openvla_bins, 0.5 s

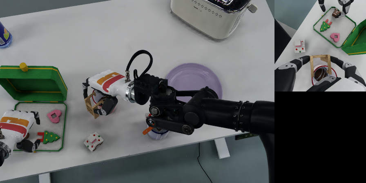R -133 34 838, -55 56 62, -61 -78 17, 40, tips -8 100 205, -9 163 210, -16 119 145, -37 124 145, -55 128 144. L -298 120 870, 19 36 91, 1 -93 37, 49, tips -16 110 186, -12 185 187, 1 134 131, 21 141 129, 39 150 128. Camera 948, 0 -37 -93

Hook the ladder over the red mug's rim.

127 128 128 128 129 128 0 128 128 128 128 128 128 128 128 128 128 128 128 128 128 128 128 128 128 128 128 128 123 128 128 128 128 128 128 128 128 128 128 128 128 128 128 128
